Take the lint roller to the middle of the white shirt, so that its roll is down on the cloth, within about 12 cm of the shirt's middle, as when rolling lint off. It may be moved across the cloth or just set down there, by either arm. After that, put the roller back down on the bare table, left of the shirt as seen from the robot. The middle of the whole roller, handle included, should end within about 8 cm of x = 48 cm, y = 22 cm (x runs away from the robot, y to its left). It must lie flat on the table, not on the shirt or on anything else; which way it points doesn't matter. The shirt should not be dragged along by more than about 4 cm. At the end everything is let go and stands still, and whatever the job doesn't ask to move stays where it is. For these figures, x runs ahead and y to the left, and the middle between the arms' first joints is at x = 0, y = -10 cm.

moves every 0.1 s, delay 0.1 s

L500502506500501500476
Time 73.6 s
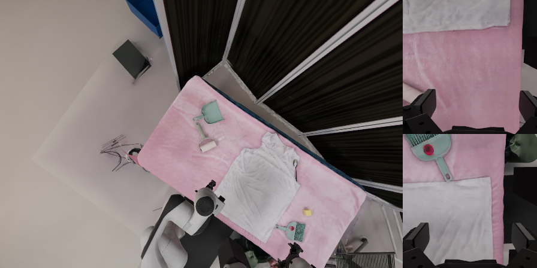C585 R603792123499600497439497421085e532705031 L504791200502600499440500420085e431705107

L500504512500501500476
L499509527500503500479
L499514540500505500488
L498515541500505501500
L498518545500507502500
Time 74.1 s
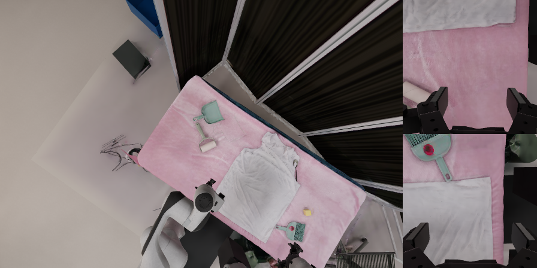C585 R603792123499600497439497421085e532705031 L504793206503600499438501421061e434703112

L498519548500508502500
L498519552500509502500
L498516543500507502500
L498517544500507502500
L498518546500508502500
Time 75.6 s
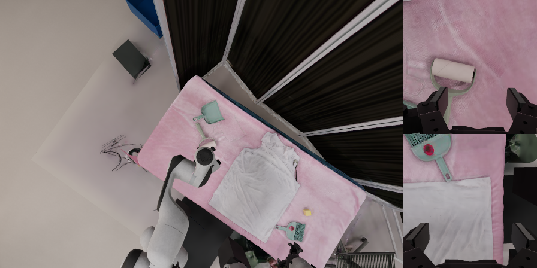C585 R603792123499600497439497421085e532705031 L503809247500600500420500440061e457699147

L501523541499507499500
L502525542499508499500
L501528546500508499500
L501524539500507499500
L501527538500506499500
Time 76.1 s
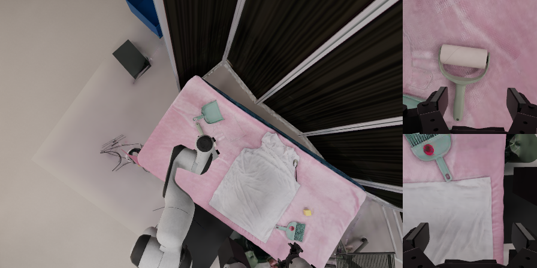C585 R603792123499600497439497421085e532705031 L503817262499600500414499448061e465703160

L502527536500506499500
L501527535500505499500
L501522528500504499500
L502521523500503499500
L502520519500503499500
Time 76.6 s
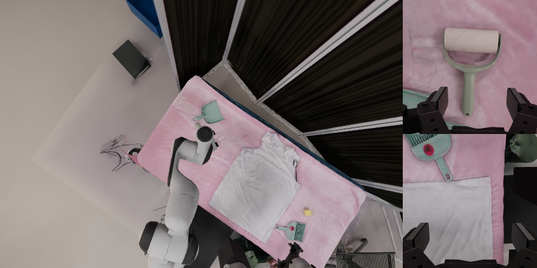C585 R603792123499600497439497421085e532705031 L502825270498600500412499453061e470707169

L502518516500503498500
L502517514500502498500
L502515512
L502512510
L503511509
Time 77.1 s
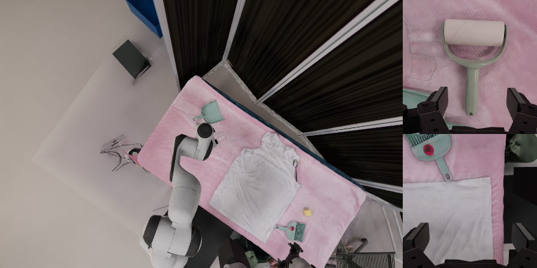C585 R603792123499600497439497421085e532705031 L502830274498600500411498454061e473710174

L503511507
L503513507
L503512506
L503509505
L503507505
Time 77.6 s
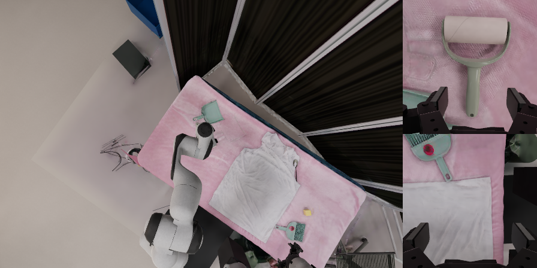C585 R603792123499600497439497421085e532705031 L502833275498600500411498454061e474712176

L503504505
L503504504
L503504504
L502504503
L501503502
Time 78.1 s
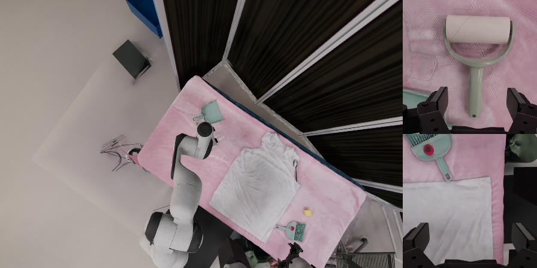C585 R603792123499600497439497421085e532705031 L503833276499600500411499455061e474712177

L501502502
hold
hold
hold
hold
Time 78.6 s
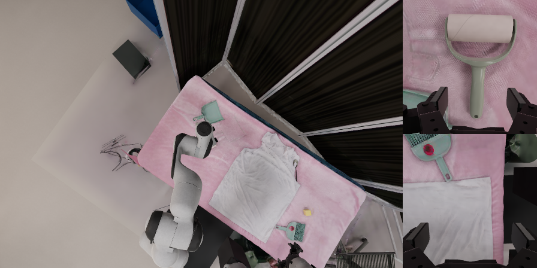C585 R603792123499600497439497421085e532705031 L503834276500600500411500455061e474713178

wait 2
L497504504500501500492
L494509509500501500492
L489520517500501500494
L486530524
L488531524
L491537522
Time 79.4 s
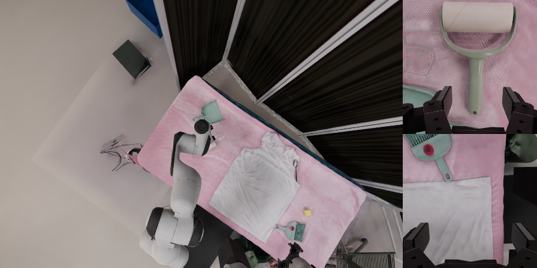C585 R603792123499600497439497421085e532705031 L500839280500600500410500456053e474716181

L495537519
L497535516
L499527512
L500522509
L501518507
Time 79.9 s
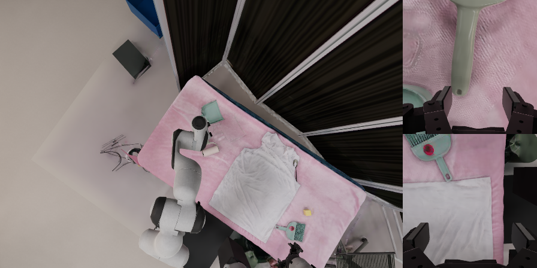C585 R603792123499600497439497421085e532705031 L497853286500600499410500455053e476724190

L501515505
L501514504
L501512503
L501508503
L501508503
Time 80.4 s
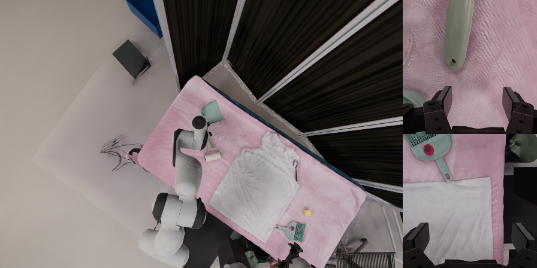C585 R603792123499600497439497421085e532705031 L497857286500600499410500456053e477727192

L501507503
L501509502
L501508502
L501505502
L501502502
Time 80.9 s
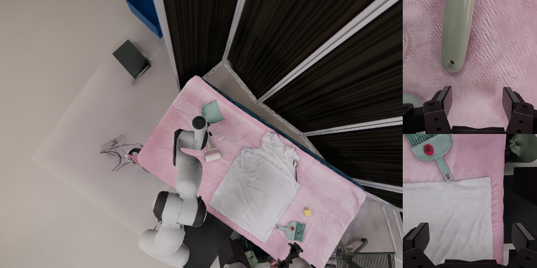C585 R603792123499600497439497421085e532705031 L497860287500600499410500455053e477729194

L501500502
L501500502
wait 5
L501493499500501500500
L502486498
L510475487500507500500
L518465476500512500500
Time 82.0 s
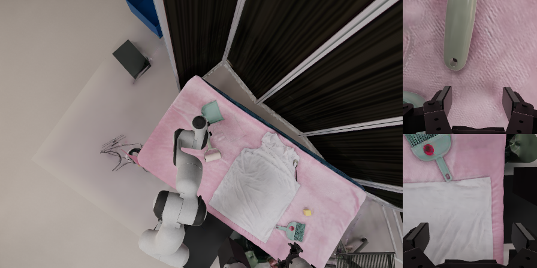C585 R603792123499600497439497421085e532705031 L498860288500600500410500457053e478729193

L524471464499514501500
L523480456499513502500
L519490454498511503500
L510496462499508503500
L503502471500505503500
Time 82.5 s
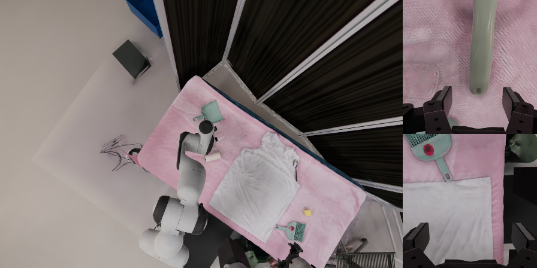C585 R603792123499600497439497421085e532705031 L509855279502600500404502470053e478724189

L499505478500503503500
L497506481500502503500
L498506484501502503500
L498505486501502503500
L498504488501501503500
